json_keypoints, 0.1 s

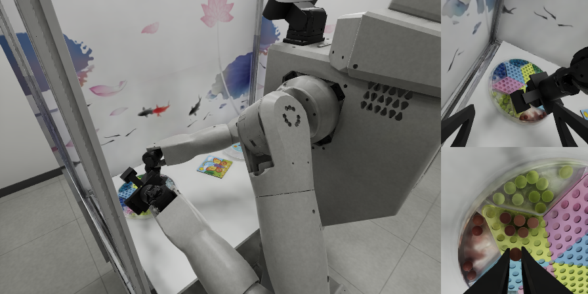R 505 316 53, 4 13 -99, 77 63 11, 13. L 386 403 230, 89 4 -46, 21 -92 34, 89. Camera -262 582 830, 63 -54 -56, -65 -76 0
{"right": {"points": [500.5, 299.8, 171.9, 492.7, 305.2, 51.1, 517.9, 325.9, 54.9]}, "left": {"points": [279.3, 398.3, 285.4, 397.3, 352.9, 248.5, 374.1, 452.7, 211.8]}}

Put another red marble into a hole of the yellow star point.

{"right": {"points": [501.3, 300.1, 170.9, 494.0, 308.1, 50.5, 516.7, 326.7, 54.0]}, "left": {"points": [279.2, 399.8, 286.1, 397.7, 354.6, 249.6, 373.9, 455.3, 212.8]}}
